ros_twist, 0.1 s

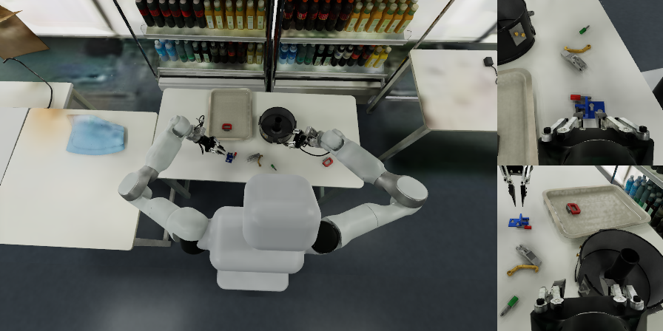R 516 -139 123, 34 62 -71, 93 -35 14, 56. L 456 185 51, -14 -62 -77, -98 22 0, 20. Camera -42 17 1303, 32 2 -95, 3 -100 -1

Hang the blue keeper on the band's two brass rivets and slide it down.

right_twist: {linear: {x: -0.002, y: 0.010, z: 0.010}, angular: {x: 0.38, y: -0.01, z: -0.23}}
right_gripper: {position: 0.056}
left_twist: {linear: {x: 0.000, y: 0.000, z: 0.000}, angular: {x: 0.00, y: 0.00, z: 0.00}}
left_gripper: {position: 0.019}
